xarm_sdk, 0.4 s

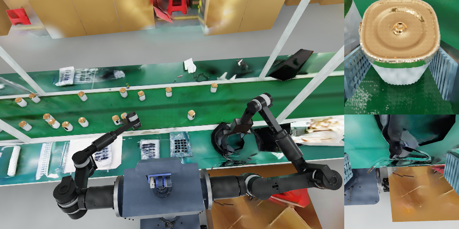R 321 -442 281, 1 -1 -100, -3 -100 1, 84. L 653 294 35, 60 40 -70, 55 -83 0, 49. Camera -137 -40 1398, 50 -3 -87, -8 -100 -1
right.set_servo_cartesian([320.5, -442.1, 280.6, 179.6, -0.4, -1.6])
right.set_gripper_position(850)
left.set_servo_cartesian([653.2, 293.6, 35.3, -180.0, -45.9, 33.5])
left.set_gripper_position(489)

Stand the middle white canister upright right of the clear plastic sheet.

right.set_servo_cartesian([320.6, -442.2, 280.6, 179.6, -0.4, -1.6])
left.set_servo_cartesian([650.5, 286.0, 67.8, -180.1, -46.2, 32.4])
left.set_gripper_position(428)
